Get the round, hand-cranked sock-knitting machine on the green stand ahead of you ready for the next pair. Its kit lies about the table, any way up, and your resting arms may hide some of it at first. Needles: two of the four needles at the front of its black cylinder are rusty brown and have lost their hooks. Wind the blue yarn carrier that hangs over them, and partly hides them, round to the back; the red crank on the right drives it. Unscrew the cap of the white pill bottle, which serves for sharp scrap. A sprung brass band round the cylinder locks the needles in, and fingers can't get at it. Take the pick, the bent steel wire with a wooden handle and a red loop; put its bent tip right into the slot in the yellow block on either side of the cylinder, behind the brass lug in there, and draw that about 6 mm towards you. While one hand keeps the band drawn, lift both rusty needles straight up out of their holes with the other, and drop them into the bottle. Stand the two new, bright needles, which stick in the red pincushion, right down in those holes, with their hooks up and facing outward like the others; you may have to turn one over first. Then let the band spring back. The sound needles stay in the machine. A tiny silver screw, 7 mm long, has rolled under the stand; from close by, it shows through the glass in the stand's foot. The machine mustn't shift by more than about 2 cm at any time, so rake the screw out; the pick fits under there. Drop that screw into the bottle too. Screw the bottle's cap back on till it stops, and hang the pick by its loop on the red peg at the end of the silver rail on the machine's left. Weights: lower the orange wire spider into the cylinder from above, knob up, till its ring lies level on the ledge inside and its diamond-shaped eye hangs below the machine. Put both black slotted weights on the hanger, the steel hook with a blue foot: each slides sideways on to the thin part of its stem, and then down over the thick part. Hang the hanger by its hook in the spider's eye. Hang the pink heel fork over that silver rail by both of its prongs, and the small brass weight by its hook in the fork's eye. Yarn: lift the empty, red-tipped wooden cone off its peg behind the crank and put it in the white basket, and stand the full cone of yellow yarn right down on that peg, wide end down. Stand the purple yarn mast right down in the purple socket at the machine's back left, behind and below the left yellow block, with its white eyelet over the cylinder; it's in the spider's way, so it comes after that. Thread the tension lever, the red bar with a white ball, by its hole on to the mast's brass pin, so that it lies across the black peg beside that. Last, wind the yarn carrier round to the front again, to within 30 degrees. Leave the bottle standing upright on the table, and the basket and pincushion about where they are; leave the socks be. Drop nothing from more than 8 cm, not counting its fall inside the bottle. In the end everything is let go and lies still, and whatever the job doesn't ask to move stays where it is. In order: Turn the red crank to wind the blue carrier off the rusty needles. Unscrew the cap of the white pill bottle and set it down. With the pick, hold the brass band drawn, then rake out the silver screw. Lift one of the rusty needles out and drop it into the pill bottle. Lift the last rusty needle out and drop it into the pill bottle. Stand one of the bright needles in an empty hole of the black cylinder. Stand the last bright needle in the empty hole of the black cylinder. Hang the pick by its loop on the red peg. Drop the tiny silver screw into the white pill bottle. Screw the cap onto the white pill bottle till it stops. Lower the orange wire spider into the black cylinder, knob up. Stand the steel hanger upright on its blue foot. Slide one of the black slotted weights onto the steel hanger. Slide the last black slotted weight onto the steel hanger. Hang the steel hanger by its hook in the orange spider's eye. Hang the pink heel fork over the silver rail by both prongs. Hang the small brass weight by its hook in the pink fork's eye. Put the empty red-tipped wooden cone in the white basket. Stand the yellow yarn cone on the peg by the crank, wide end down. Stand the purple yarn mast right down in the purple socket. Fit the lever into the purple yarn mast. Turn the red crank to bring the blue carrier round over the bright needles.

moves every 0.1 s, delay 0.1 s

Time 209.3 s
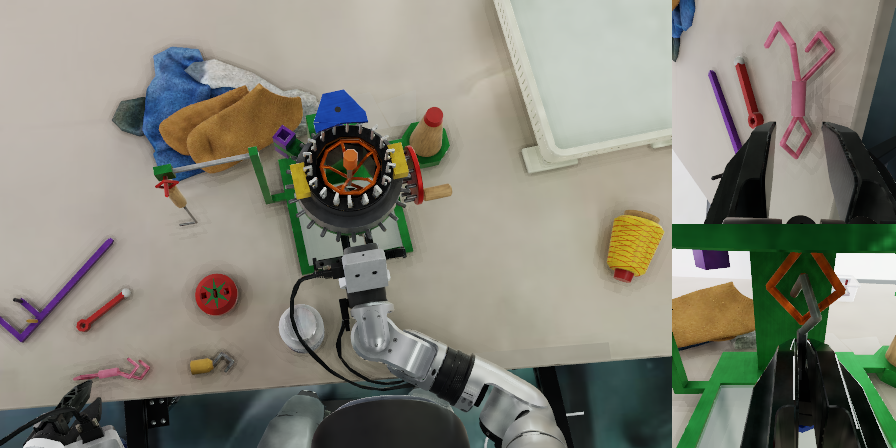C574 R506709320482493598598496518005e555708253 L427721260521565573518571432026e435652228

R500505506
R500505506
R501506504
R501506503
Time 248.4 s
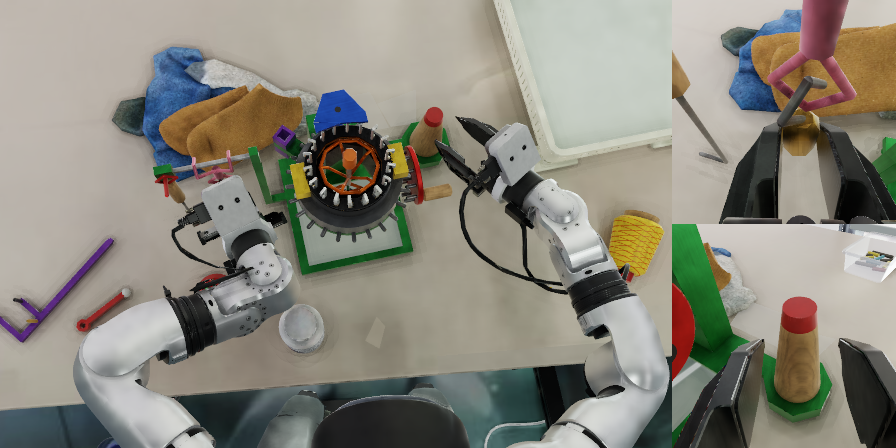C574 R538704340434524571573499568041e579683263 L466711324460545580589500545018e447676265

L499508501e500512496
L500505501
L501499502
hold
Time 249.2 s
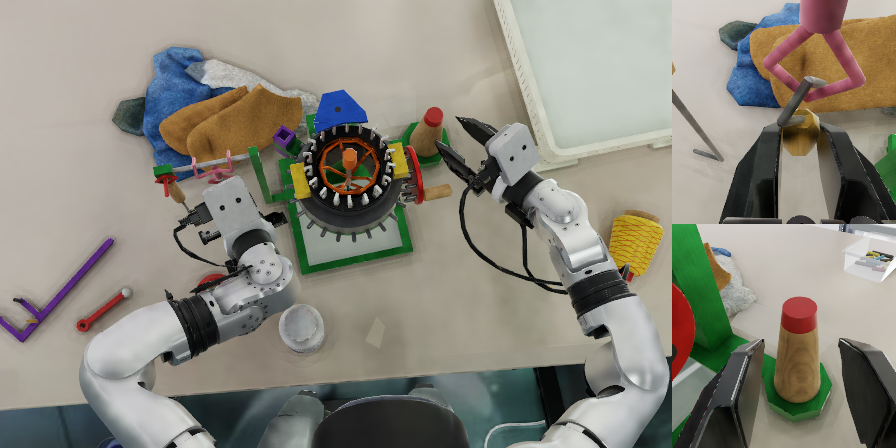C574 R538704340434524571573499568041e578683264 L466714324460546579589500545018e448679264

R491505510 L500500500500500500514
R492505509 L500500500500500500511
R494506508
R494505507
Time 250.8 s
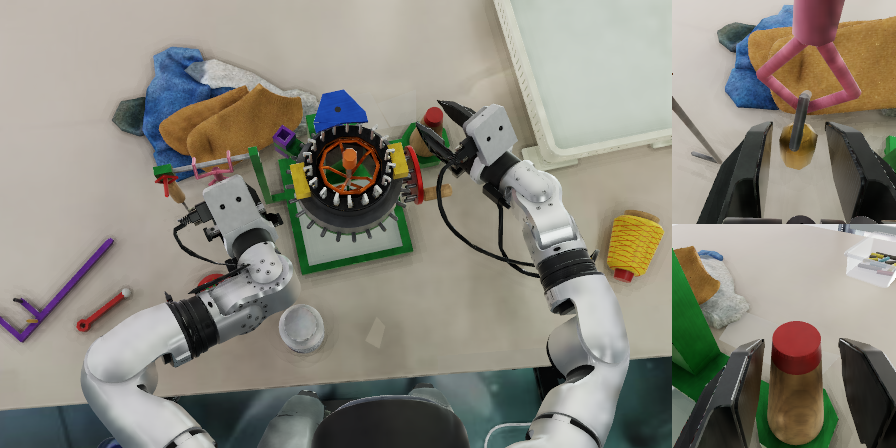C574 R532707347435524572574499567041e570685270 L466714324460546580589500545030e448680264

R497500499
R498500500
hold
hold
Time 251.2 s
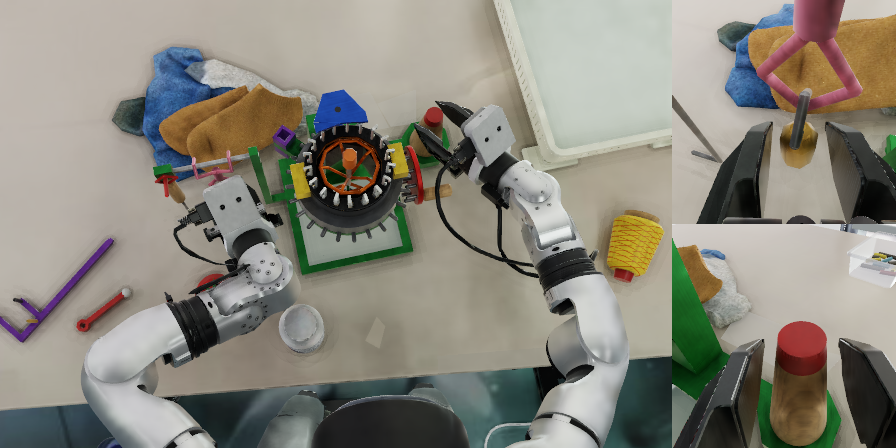C574 R531707347434524571573499568041e570685270 L466714324460546580589500545030e448680264

hold
hold
R500500500499500500460
R500500500499500500460
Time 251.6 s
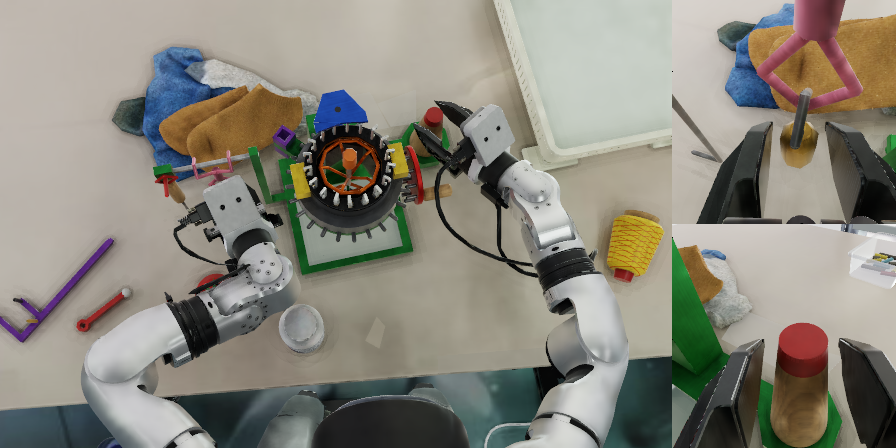C574 R531707347434524571573499568027e570685270 L466714324460546580589500545030e448680264

R500500500499500500473
R500501500499500500474
R500501500499500500474
R501501499500500500474
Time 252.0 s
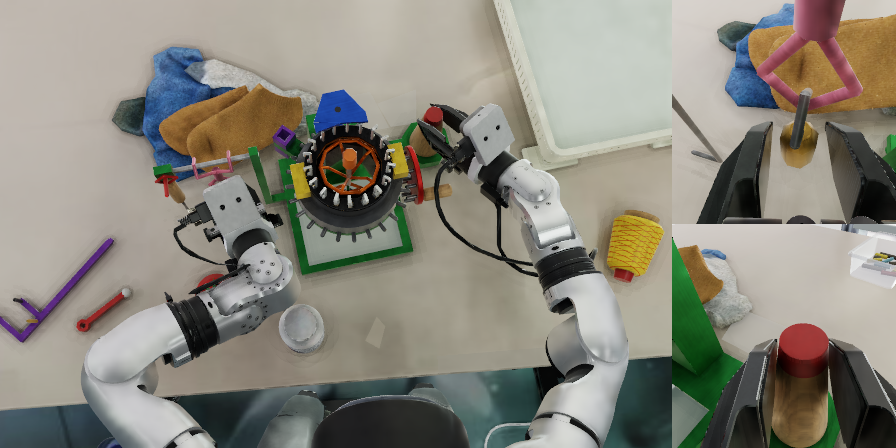C574 R531707347434524571573499568027e570684270 L466714324460546580589500545030e447680263

R501492499 L505494487
R500483499 L509488474499501500500
R500485500 L509489478
R500481500 L494501481494506502500
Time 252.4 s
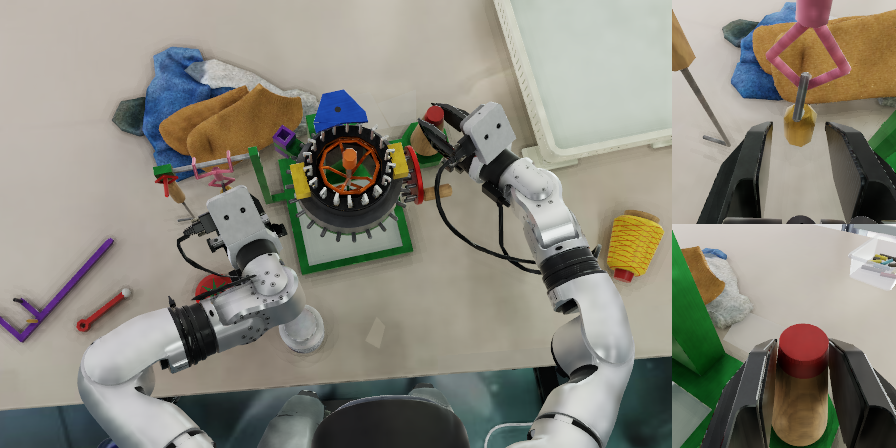C574 R531704346434526571573498568027e572683270 L468711318461546580590501544030e445679261

R501476501 L480513482489510505500
R500470500 L471519479484514506500
R500469501 L474522479482516505500
R507466504504502499490 L478520483483515503500
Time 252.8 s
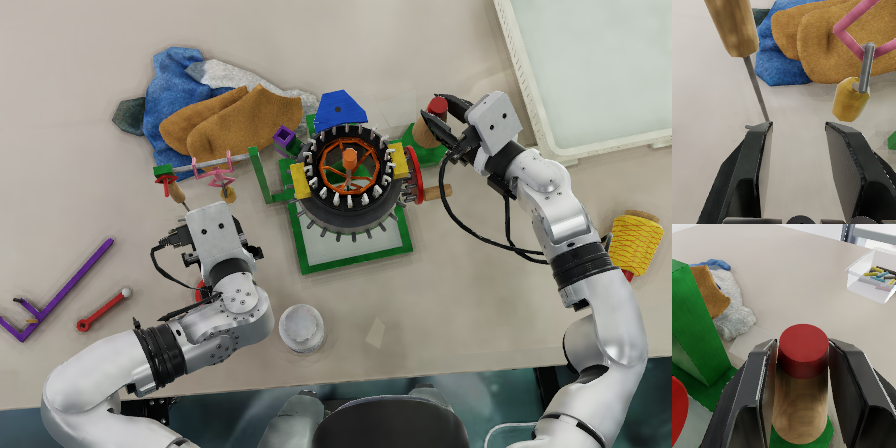C574 R531696346434526571573498569027e574679270 L458714313467554578594512531030e439673254

R515463508507504497490 L484518485485513502500e488487479
R521461510509506496490 L485517487486511502500e492490482
R515473507507504497490 L490509493491507501500
R522479506505507498490 L490506496492507501500
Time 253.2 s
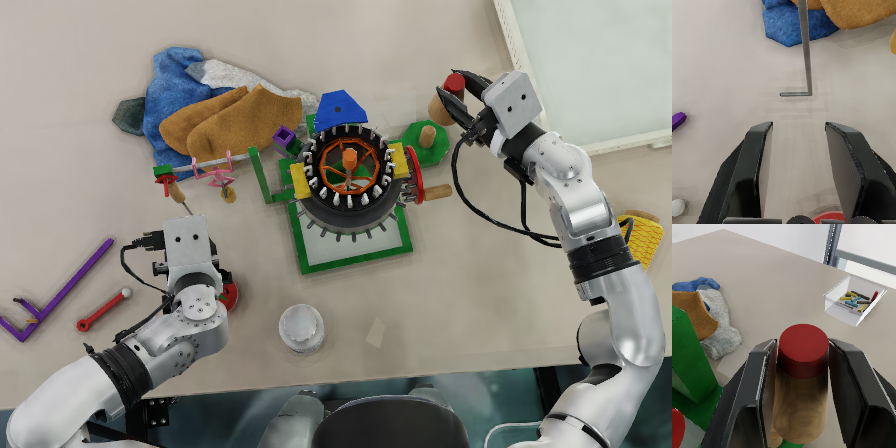C574 R536685349438522575575490565027e576674270 L453719308476565573597518515030e435668247

R530480506504510499490 L489508494491508500500
R539476508504513499490 L483509492490509501500
R526481505503509500490 L488508493492506500500
R529485503502510501490 L489508493491507501500
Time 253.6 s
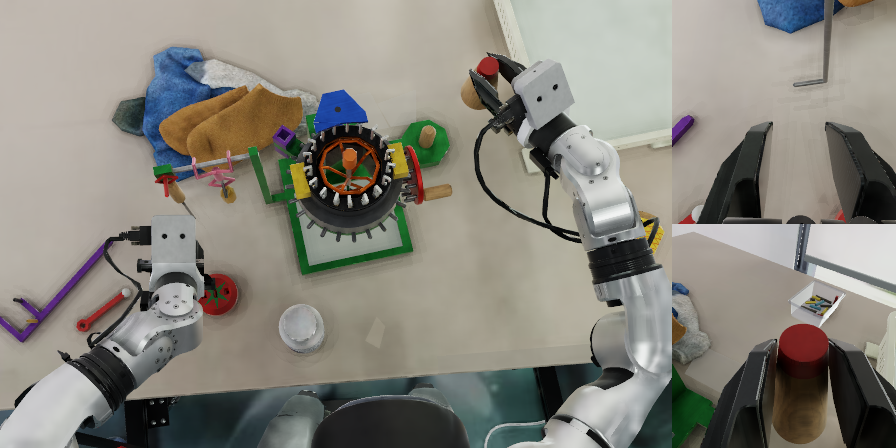C574 R546679352447521582582486556027e578671268 L449721307484571568598518503030e434664245

R536488502500513502490 L487508494491508501500
R543487501500515504490 L482508493489509502500
R529493501500510503490 L487507494492506501500
R531496499499511504490 L485506493492507502500
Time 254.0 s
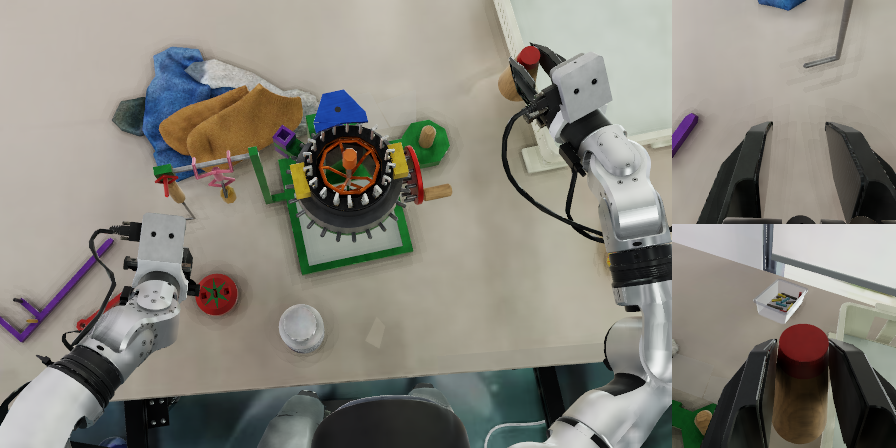C574 R558676353459521589589487544027e581669266 L446723305491578562598519490030e434662243

R537498497498513505490 L482506492491508501500
R542499495498515506490 L479506492490509502500
R541501493497515508490 L476505490489510502500
R542503491497515509490 L472504488488511503500
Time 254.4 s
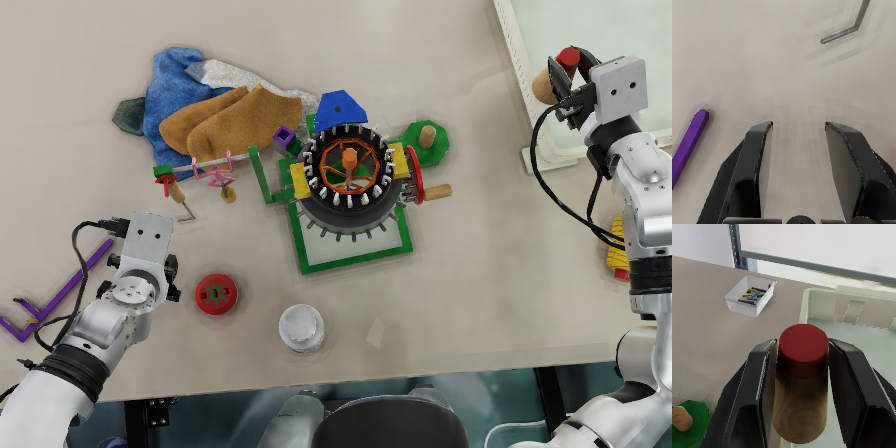C574 R570677352472523593595492531027e583669264 L442724303499584555596517476030e434661242

R538503492497514508490 L471503488489509503500
R524501495499509505490 L466503486488510503500
R512498498500505503490 L461501483487511503500
R506498499 L463500485490508504500
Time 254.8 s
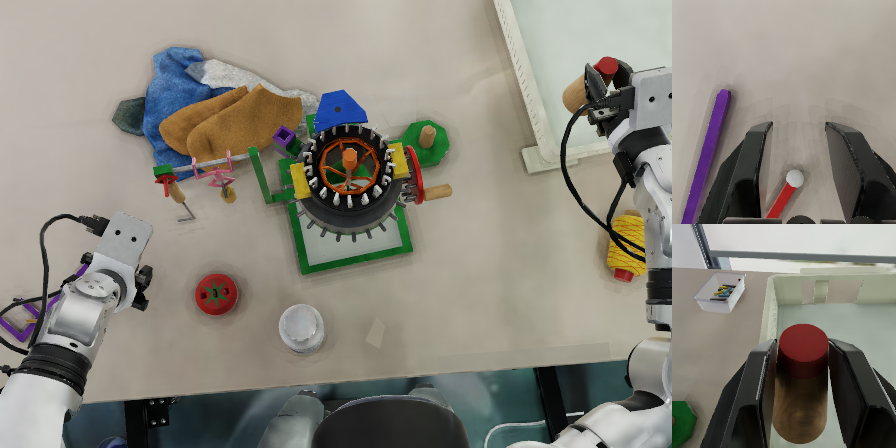C574 R578678350481525595598499520027e585669261 L433725299505590542590514460030e434660242

R505498499 L463498484490507504500
R505497499 L462497483490508503500
R504497499 L458496482490508503500
R503498500 L471498487493506502500
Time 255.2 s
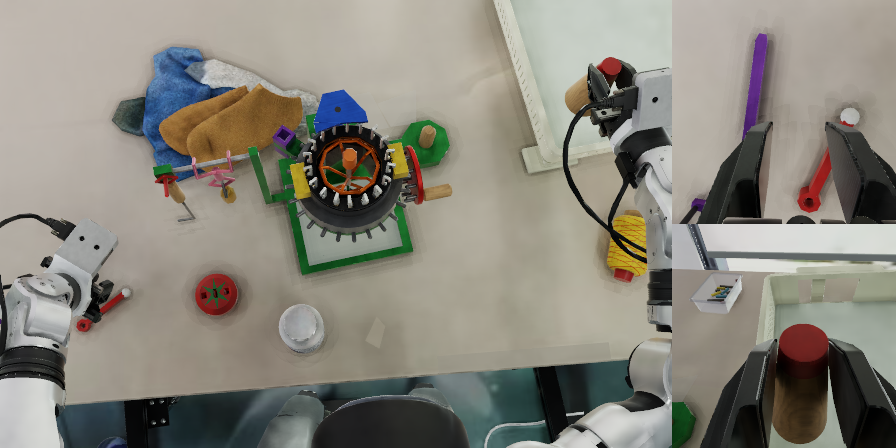C574 R579678350482525595598500519027e585669261 L421724294506595531585512448030e434660242

R502499500 L475498488494504502500
L477497488495503502500
L476497488495503502500
L480497489496503501500
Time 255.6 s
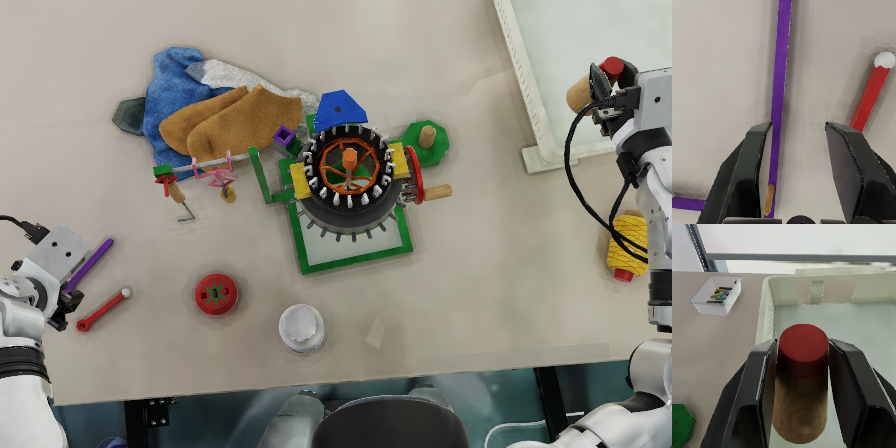C574 R579678350482524595598500519027e585669261 L414722291506596526581510442030e434661243

L483498490496502501500
L485499491497501501500
L487499492497500501500
L488499492497500501500
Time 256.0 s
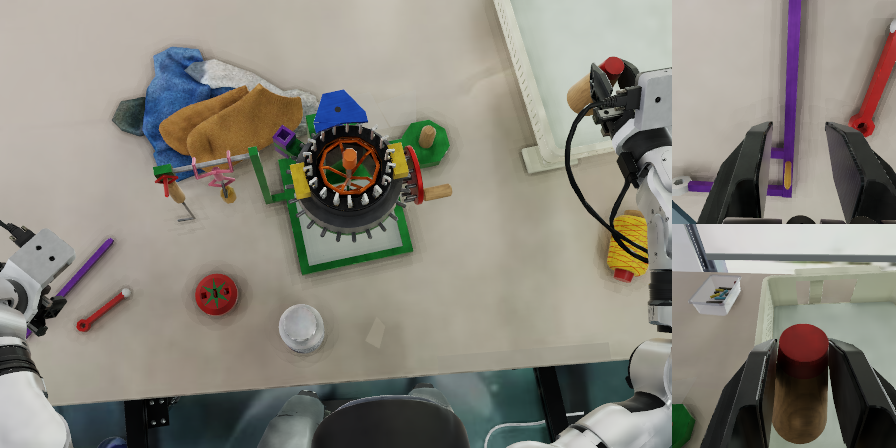C574 R580678350482524595598500518027e585669261 L410722289507597523579509439030e434662245

L488499491497500501500
L488499492
L490499493498499501500
L492500494
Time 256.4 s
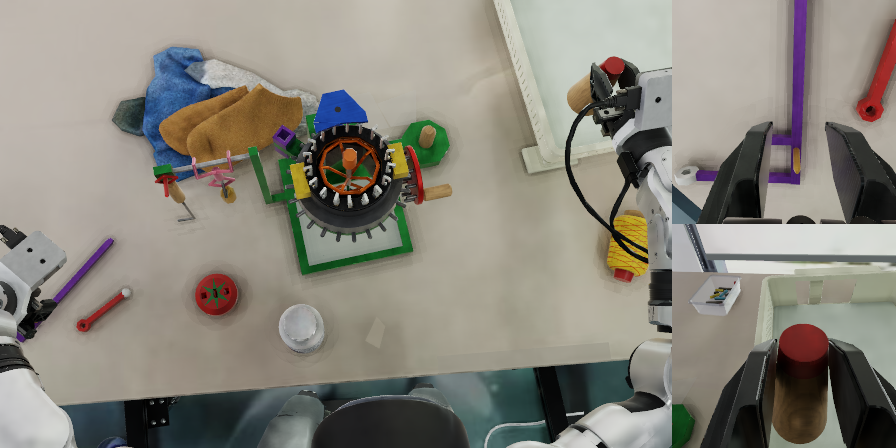C574 R580678350482524595598500518027e585669261 L408721288507598521578508437030e435663245

L494501494
L495501495
L496501495
L496501495
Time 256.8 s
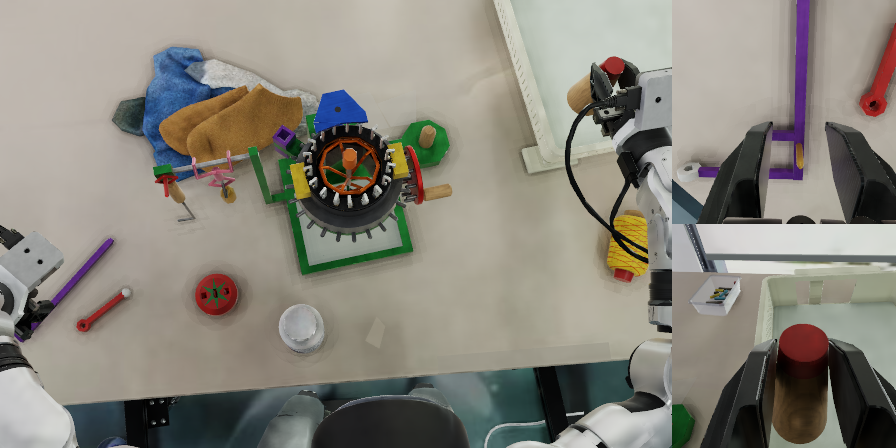C574 R580678350482524595598500518027e585669261 L407721288506598520577508437030e435663246

L497500496
L498500497
L499500498
hold
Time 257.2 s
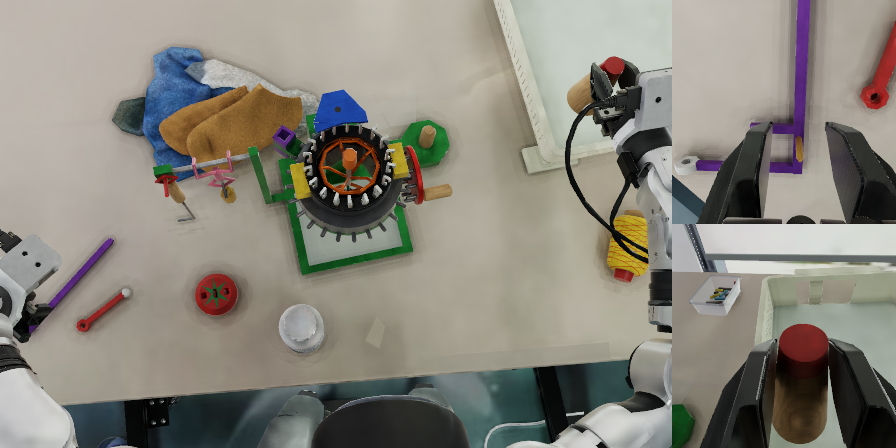C574 R580678350482524595598500518027e585669261 L406721287505598519578508438030e435663246

hold
hold
R500514500
R500527500
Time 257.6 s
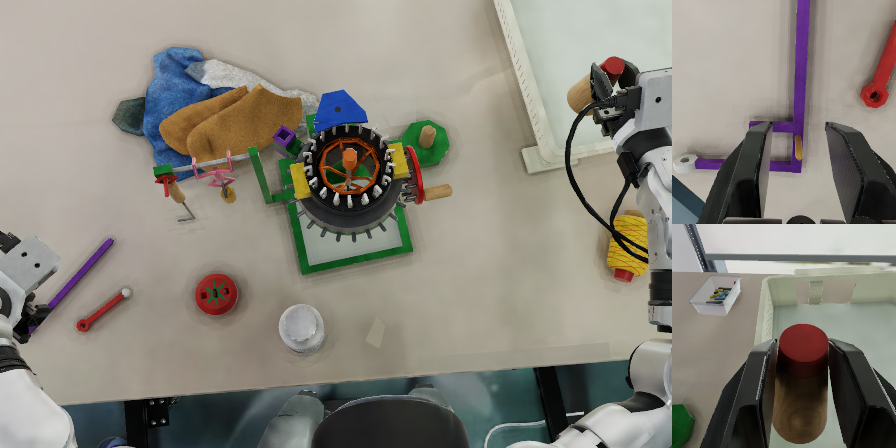C574 R580679350483524595598500518027e585669261 L406721287506598519578508438030e435663245

R498521501
R497518502
R498521501
R498525501
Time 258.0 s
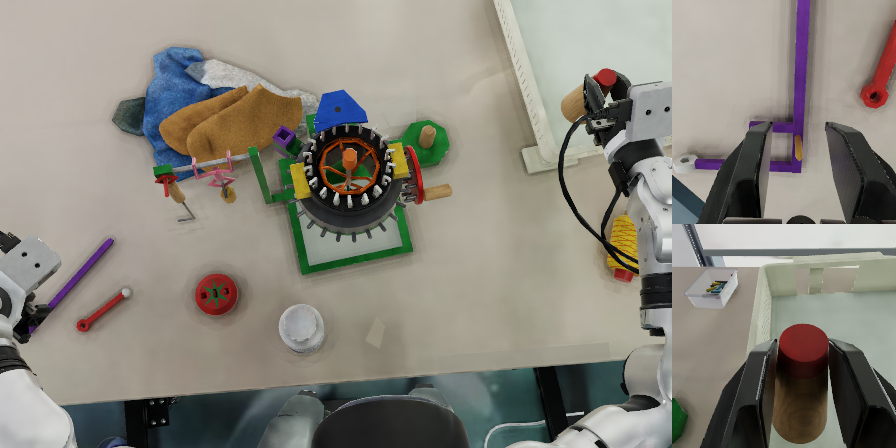C574 R580687350483524596598501517027e585673261 L406721287506598519578508438030e435663245

R498515501
R498512501
R498513500
R497515500
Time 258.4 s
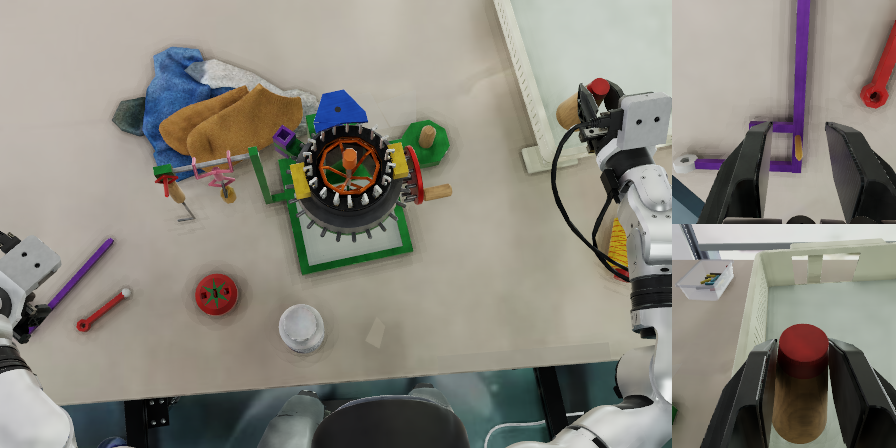C574 R581692350483524596599501517027e584676261 L406721287506598519578508438030e435663245

R497512500
R497511500
R497511500
R497512500
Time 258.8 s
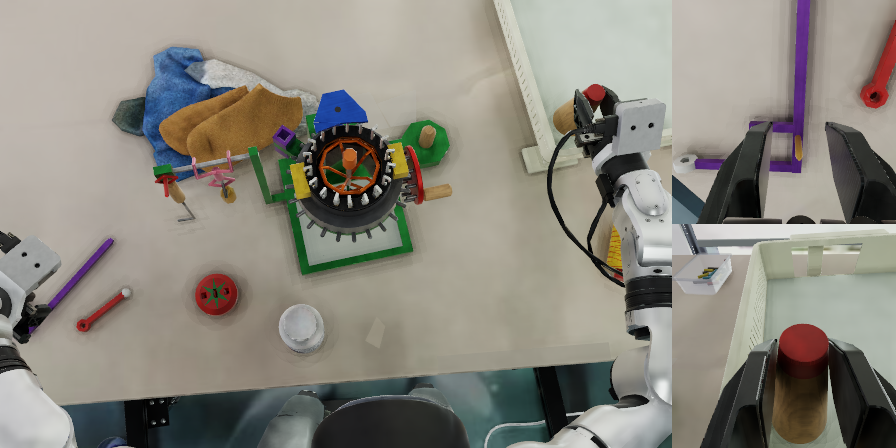C574 R581695350483523596599501517027e584677261 L406721287506598519578508438030e435663245

R497511500
R497508500
R497505500
R496504500
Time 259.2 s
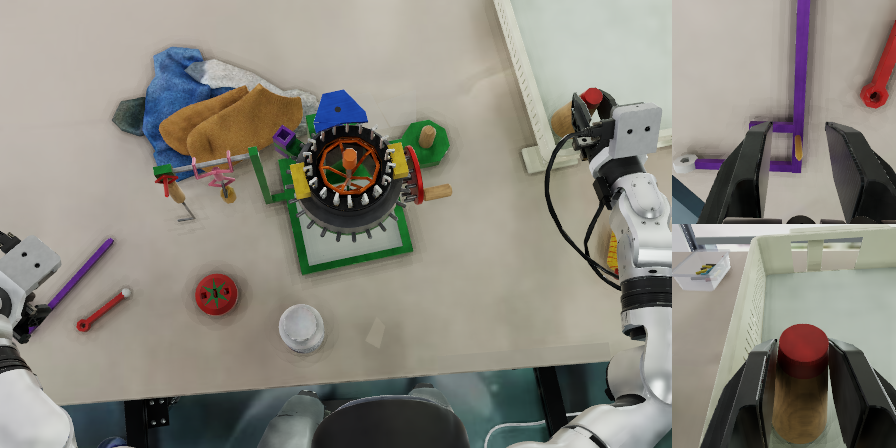C574 R581697350484523596599501517027e583678261 L406721287506598519578508438030e435663245

R496504500
R497503500
R498502500
hold
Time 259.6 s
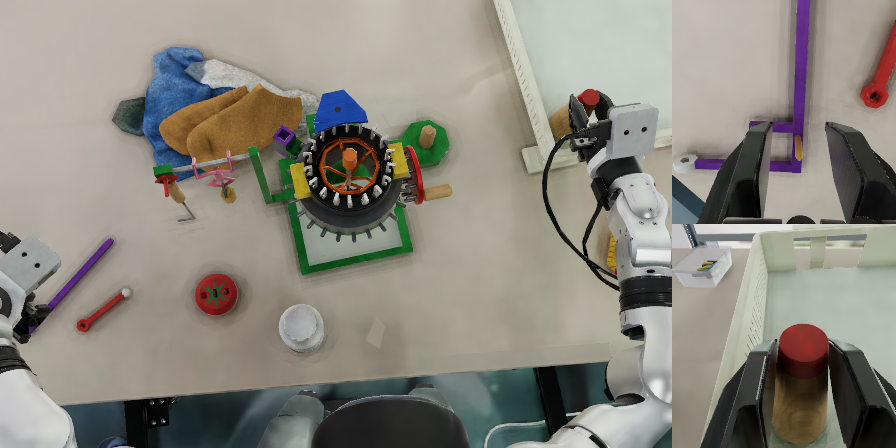C574 R580698350483524595598500518027e583679261 L406721287506598519578508438030e435663245

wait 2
R500503500
R500506500
R500506500
R501507500
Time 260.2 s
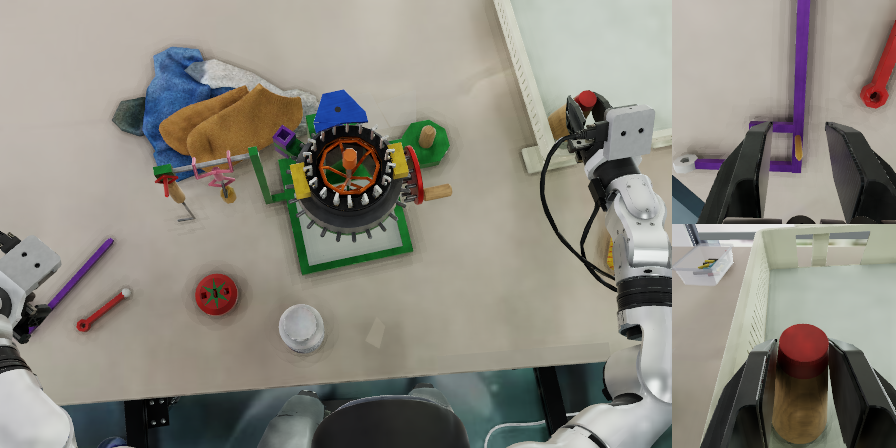C574 R580700350482524595598500518027e583679261 L406721287506598519578508438030e435663245

R501507500
R501507500
R501507500
R501510499
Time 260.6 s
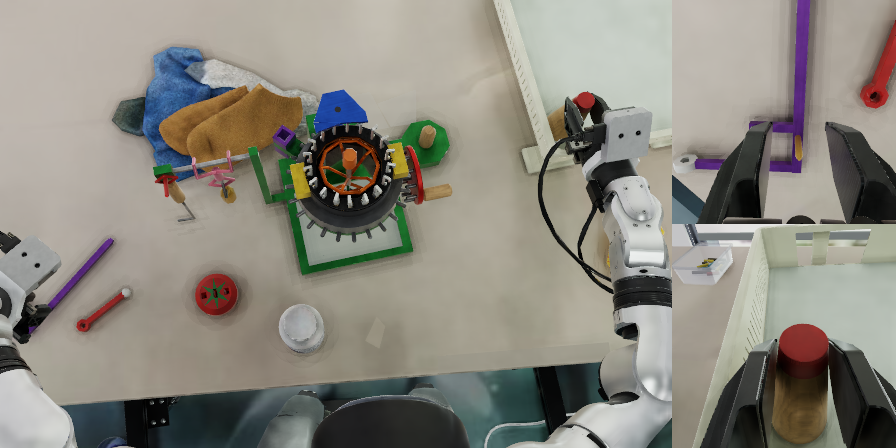C574 R580701350482522596598500518027e582680262 L406721287506598519578508438030e435663245

R501511499
R500500500500500500490
hold
hold
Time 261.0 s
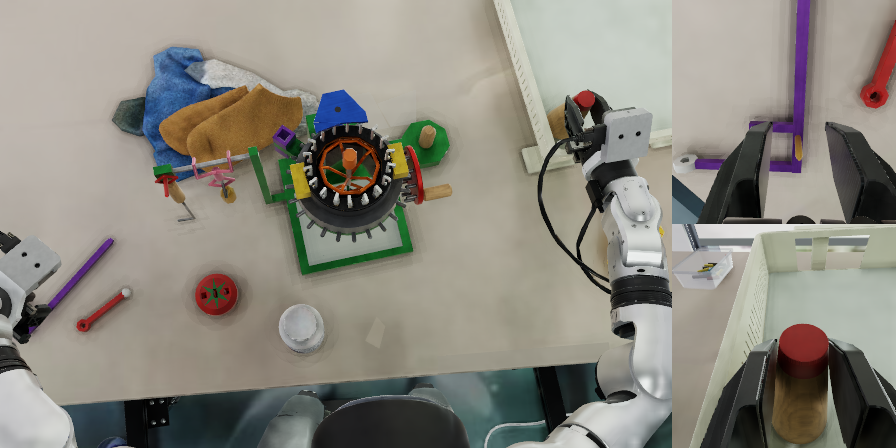C574 R579700351482521596598500518027e582681262 L406721287506598519578508438030e435663245

hold
hold
hold
hold
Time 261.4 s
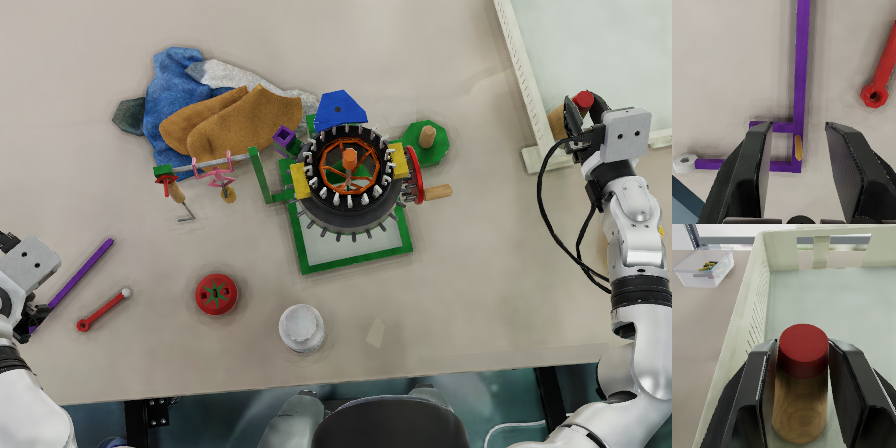C574 R579700351482521596598500519027e582681262 L406721287506598519578508438030e435663245

R501501500500500500540
R501501500500500500540
R501500500501500500540
R499500501501500500528
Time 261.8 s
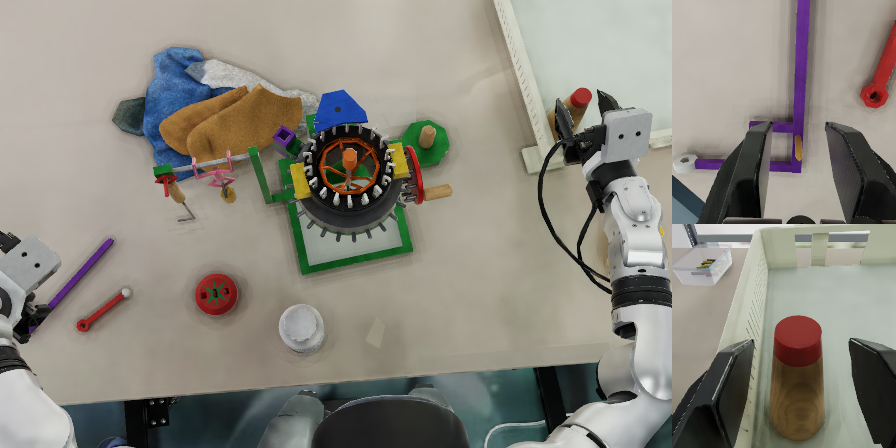C574 R580701351482522596598500518067e583680261 L406721287506598519578508438030e435663245

R501492489501500500513
R503484478501500500505
R501478475498503504500
R499474480497507508500
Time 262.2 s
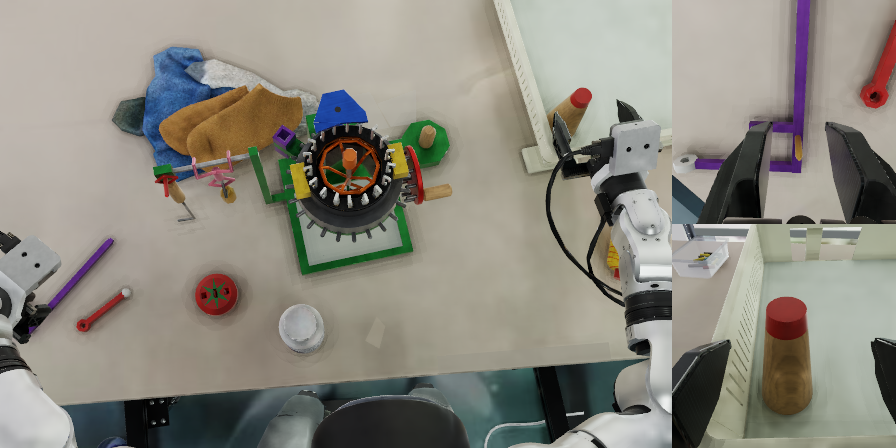C574 R583698344485524596599498516080e586678256 L406721287506598519578508438030e435663245

R501480486494511511500
R503486490492513512500
R506490490490514512500
R509493488489514511500
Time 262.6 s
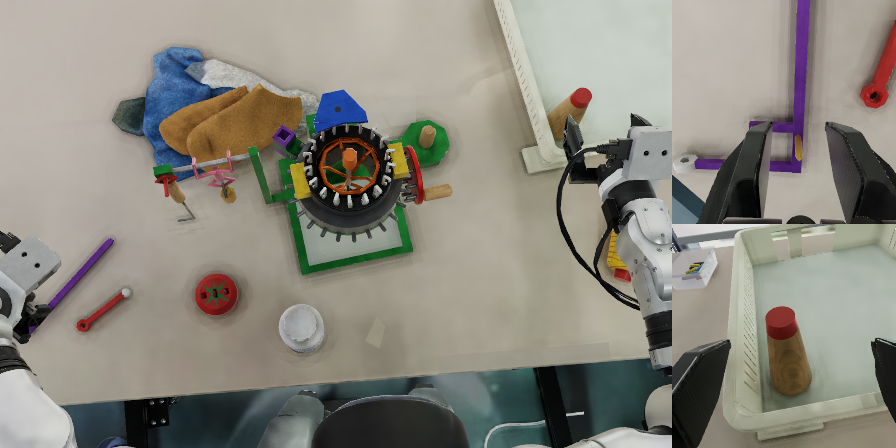C574 R585694340496533594599510500080e590673251 L406721287506598519578508438030e435663245

R511496484489513510500
R513500480488513509500
R516507474486512506500
R517513470483511504500e503496488
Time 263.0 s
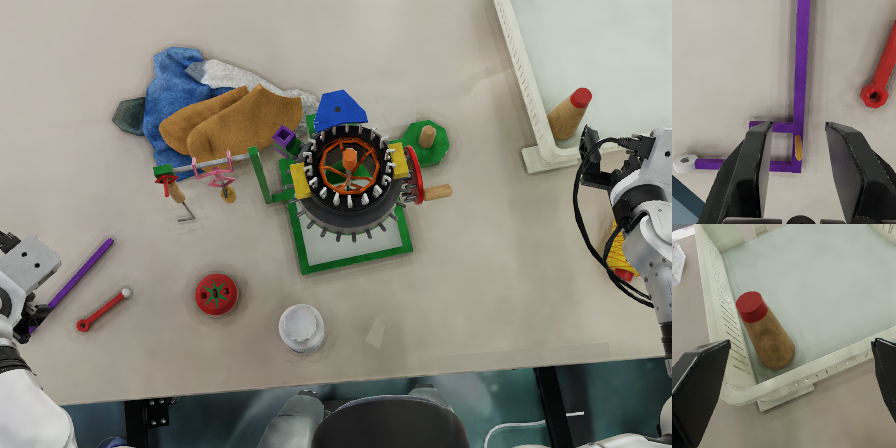C574 R590695333508547588597517482080e592669248 L406721287506598519578508438030e435663245

R516518469485509501500e503500486
R514517470488506500500
R512513474491504498500
R511513476493503497500
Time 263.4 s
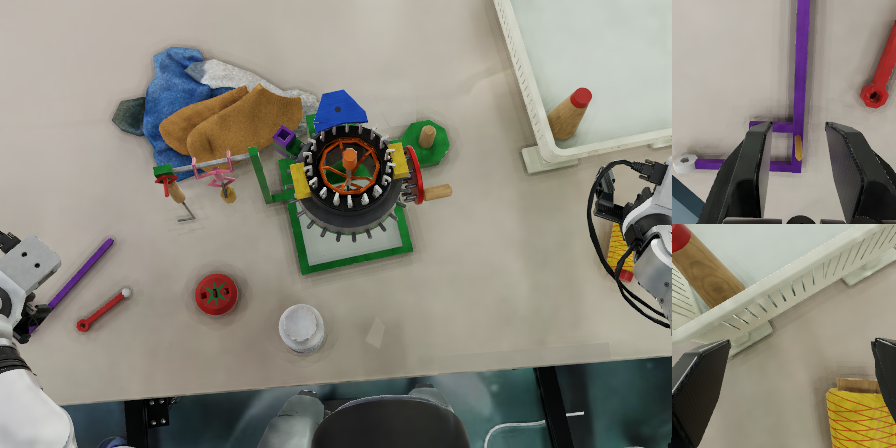C574 R597704321516564575595511470080e593668243 L406721287506598519578508438030e435663245

R509517476494502497500
R509516477495502497500e502506484
R505505489e501510490
R505503493501501497500
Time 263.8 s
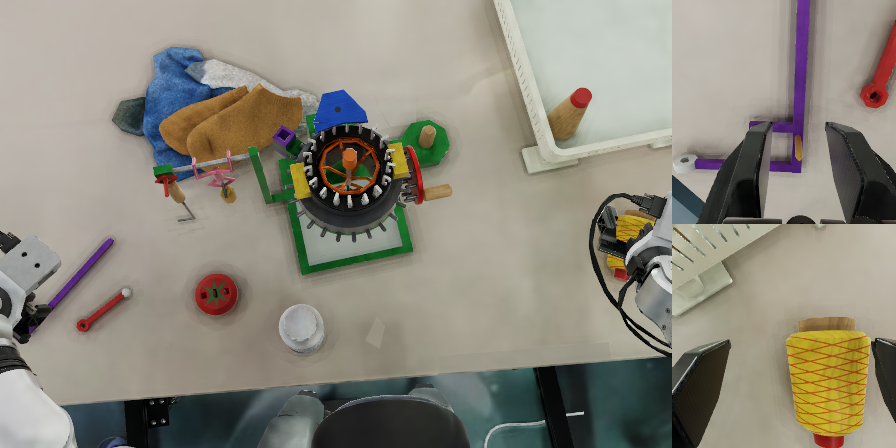C574 R599712312519570569594507467080e594668238 L406721287506598519578508438030e435663245

R506506491500500496500
R505509489499500496500
R504505493501500497500e499514491
R503503496e499517493
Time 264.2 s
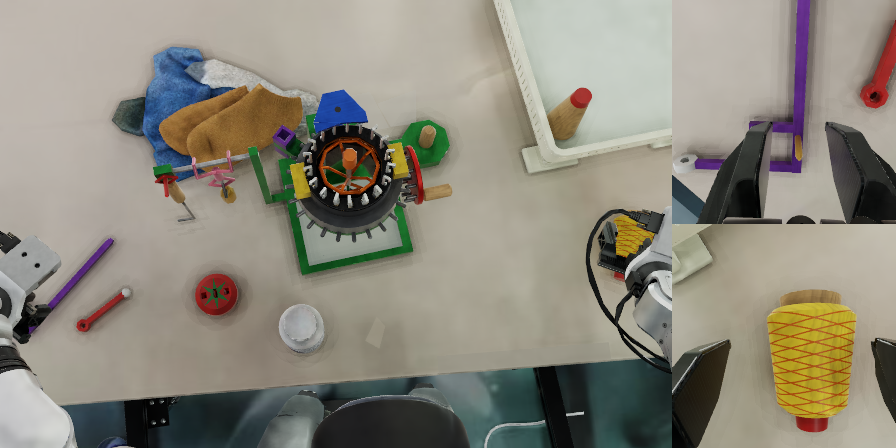C574 R600716308521570568595504468080e594671235 L406721287506598519578508438030e435663245

R505504495
R506502494499500496500
R504504494
R503504494e498510495
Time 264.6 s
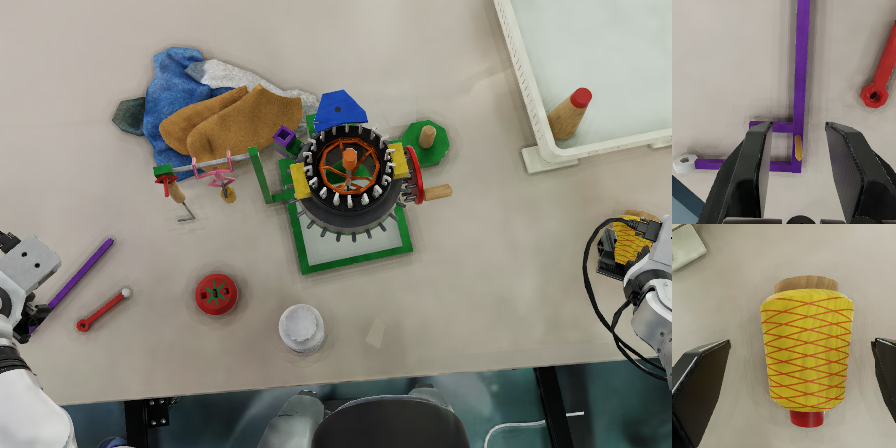C574 R601718306522571568595502468080e594675233 L406721287506598519578508438030e435663245

R504504495e498511495
R504501497
R504498499
R502499499
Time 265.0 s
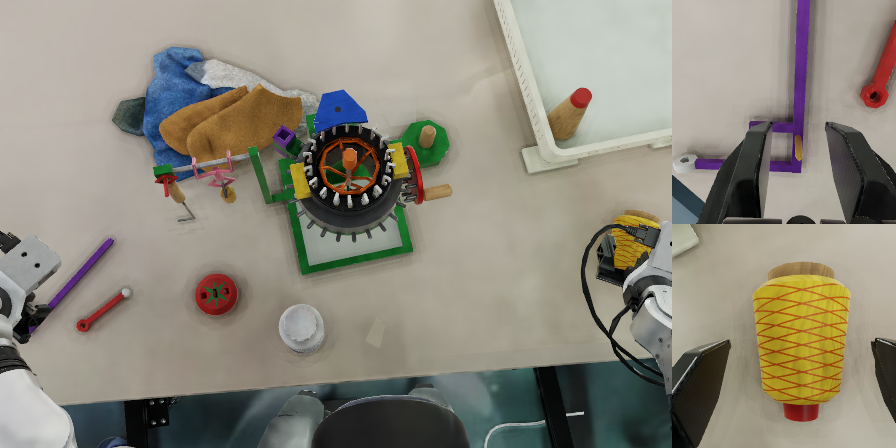C574 R601719306522570568595502468080e594677232 L406721287506598519578508438030e435663245

R502499499
R502499499
R502499499
hold
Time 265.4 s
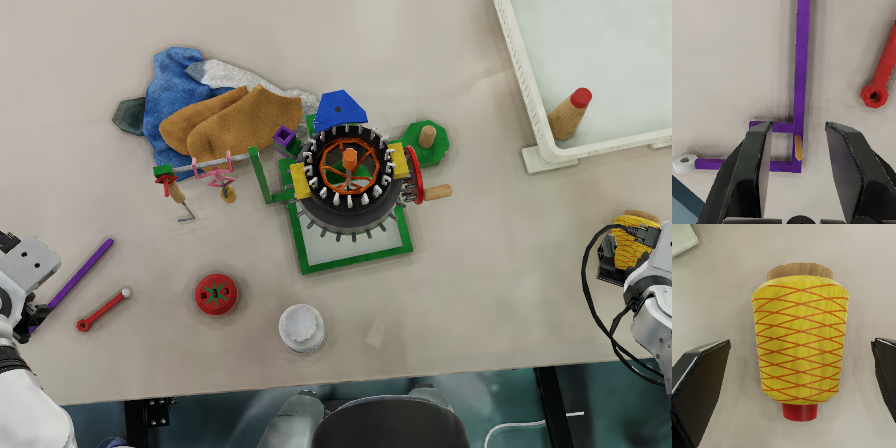C574 R602719305522570568595501468080e594677232 L406721287506598519578508438030e435663245

hold
hold
hold
R502506505
R503510510499501499500
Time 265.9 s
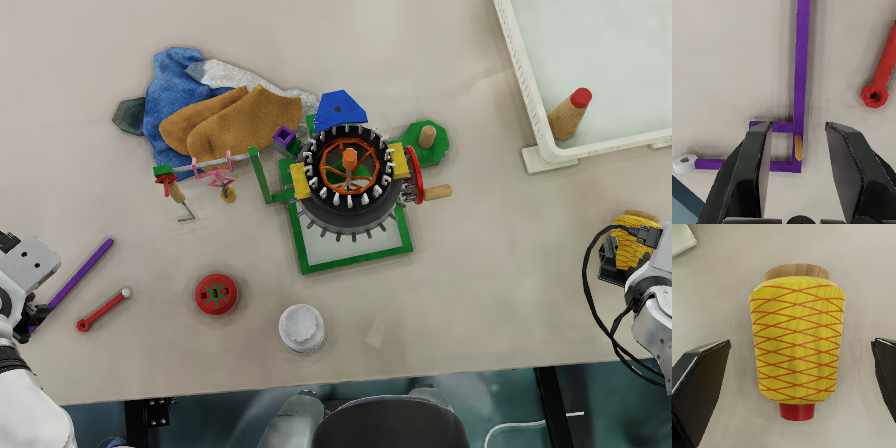C574 R602719306522570568595501468080e593678232 L406721287506598519578508438030e435663245

R504511508
R505512505
R505511504
R504509506
